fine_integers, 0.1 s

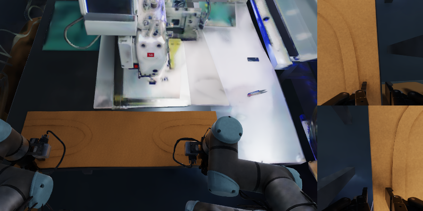R 243 -215 24, 0 0 -100, 100 -4 0, 35. L 244 381 23, 0 0 -100, -100 4 0, 35. Camera 7 2 871, 49 -6 -87, -3 -100 5
24325,-21498,2446,22626,21753,15,3482,24379,38083,2275,21776,-22637,-34,3517

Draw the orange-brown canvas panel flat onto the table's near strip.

24366,-21439,2948,22619,21763,12,3526,24399,38082,2763,21772,-22641,-34,3526
